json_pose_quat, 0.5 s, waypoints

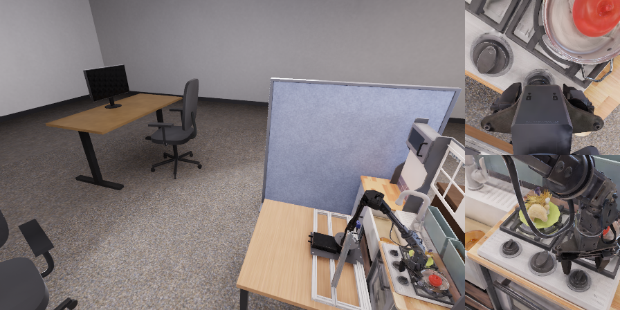R 256 -87 44, 4 -1 -100, 58 -82 3, 52. Camera -249 -997 997, -31 84 -46, 94 34 0
{"arm": {"position": [0.256, -0.087, 0.044], "rotation": [0.008, 0.953, 0.304, 0.016], "gripper": 0.052}}

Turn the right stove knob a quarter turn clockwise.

{"arm": {"position": [0.252, -0.089, 0.014], "rotation": [0.001, 0.953, 0.302, 0.009]}}
